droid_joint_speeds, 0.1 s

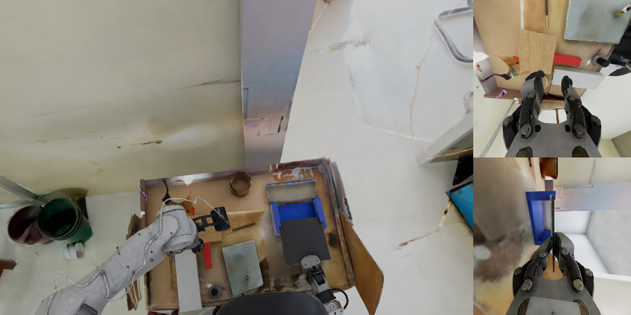R joints -119 -48 63 -102 -162 34 22, 292 -218 84, 96 26 -11, 12 1 99, 4. L joints 33 -50 -26 -104 29 -21 -83, 375 132 151, 4 -16 -99, -97 -24 0, 31. Camera 185 26 1280, 38 -3 -93, -8 -100 0

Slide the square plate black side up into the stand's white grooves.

[0.01, 0.01, 0.00, -0.01, 0.01, -0.04, 0.00, 1.00, 0.00, 0.00, 0.00, 0.00, 0.00, 0.00, 0.00, 0.75]
